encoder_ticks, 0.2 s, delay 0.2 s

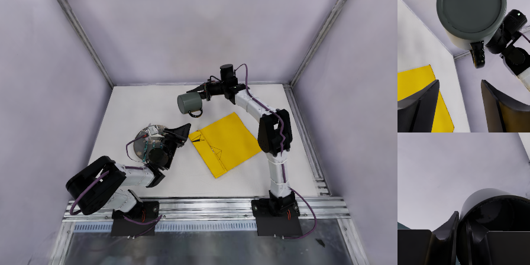R joints 22 129 111 -8 -59 103, 456 60 249, 9 97 -22, -61 -12 -79, 9. L joints -44 84 16 77 -26 -63, 308 79 192, 95 -29 13, -23 -34 91, 52. Camera -110 14 855, 51 1 -86, -1 -100 -2
2302,3521,3314,1955,1371,3222,9,1550,3001,2227,2923,1749,1336,52

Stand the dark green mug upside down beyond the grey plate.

2302,3529,3314,1956,1371,3222,0,1550,3001,2227,2923,1749,1336,52
